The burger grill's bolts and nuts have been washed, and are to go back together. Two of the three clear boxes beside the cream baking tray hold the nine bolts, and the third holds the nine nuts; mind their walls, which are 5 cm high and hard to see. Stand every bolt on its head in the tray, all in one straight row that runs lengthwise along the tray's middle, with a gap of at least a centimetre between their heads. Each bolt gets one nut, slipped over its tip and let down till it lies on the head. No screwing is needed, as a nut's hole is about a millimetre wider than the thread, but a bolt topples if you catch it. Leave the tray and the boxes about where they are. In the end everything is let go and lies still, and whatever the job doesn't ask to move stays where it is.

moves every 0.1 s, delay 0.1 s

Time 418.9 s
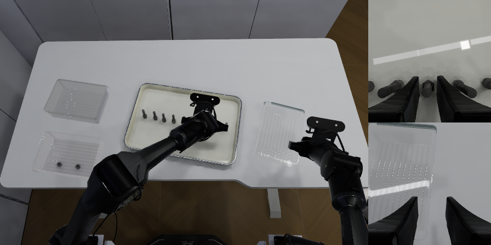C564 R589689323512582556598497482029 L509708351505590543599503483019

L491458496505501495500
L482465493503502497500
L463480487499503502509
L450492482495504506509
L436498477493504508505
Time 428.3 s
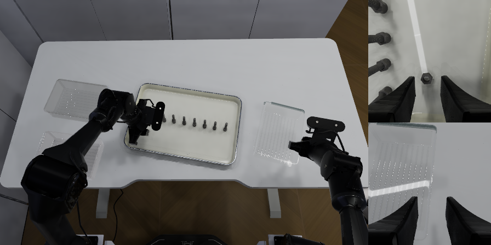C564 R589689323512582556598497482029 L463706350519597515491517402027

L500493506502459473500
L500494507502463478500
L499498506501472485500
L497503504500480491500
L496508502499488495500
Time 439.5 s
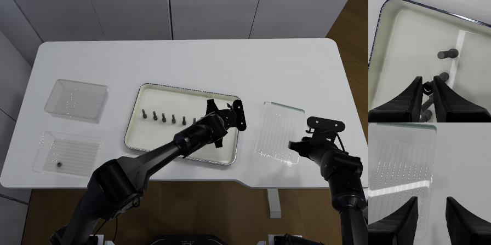C564 R589689323512582556598497482029 L520698351514585550524547415012

L498500503490451472490
L498500503489444468490
L498500502488441466490
L499500501490451471490
L499500500492460477490
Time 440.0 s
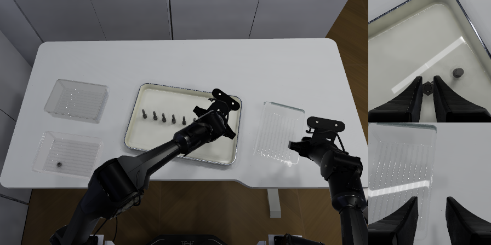C564 R589689323512582556598497482029 L518700351512587548586515451012

L500501500495477487490
L500502500498489494490
L500505500499497499490
L500507500
L501509500499500501490
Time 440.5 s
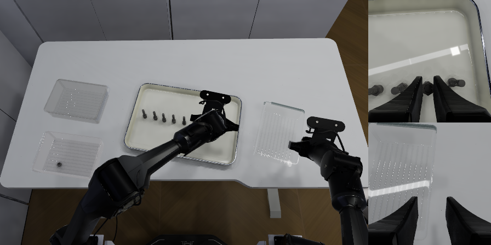C564 R589689323512582556598497482029 L518701350512588546597499476012

L501509501498500501490
L501509501
L500508501499500501490
L500508500499500502490
L501508500
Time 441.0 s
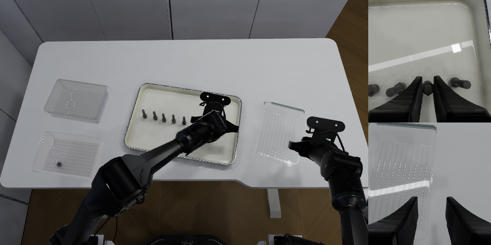C564 R589689323512582556598497482029 L518705350511589544597500477012

L500508500499500502490
L501508500
L501506500499500501490
L501505500
L500505500499500501490
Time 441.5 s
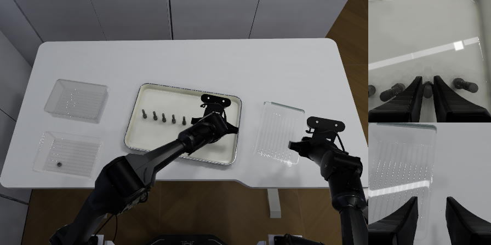C564 R589689323512582556598497482029 L518708350509590543597501478012

L500503500
hold
L500500500500500500514
L500500500500500500508
hold
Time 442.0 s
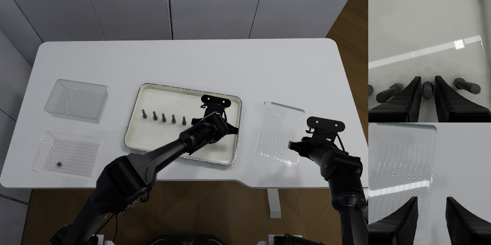C564 R589689323512582556598497482029 L518709350508590542598501478017

hold
hold
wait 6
L499492499
L498485498501500499500
L498471498503501496500
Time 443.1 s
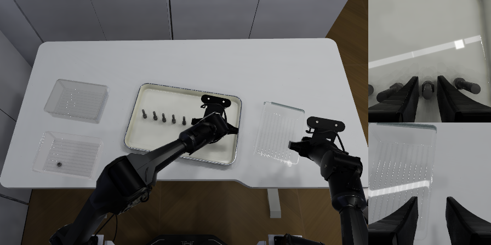C564 R589689323512582556598497482029 L518709350508590542598502478020

L498457498506501494500
L490458496505502496500
L483465495503503498500
L464480491500506505509
L448492487497508510509
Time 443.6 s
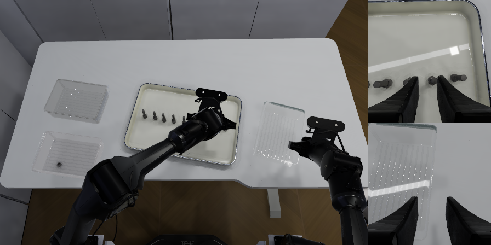C564 R589689323512582556598497482029 L514695349512588546597498478021

L432499483495509513500
L423501480493509513500
L419501478493509513500
L418501478493508512500
L418501477493506510500
